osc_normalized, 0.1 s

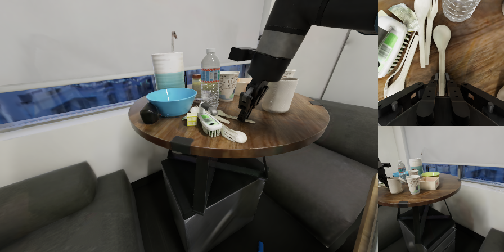R 468 151 23, 25 4 -97, 16 -99 0, 11. Camera 276 481 178, 73 -50 -47, -59 -81 -5

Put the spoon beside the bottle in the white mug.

[-0.026, -0.004, 0.065, 0.000, 0.000, 0.000, 1.00]
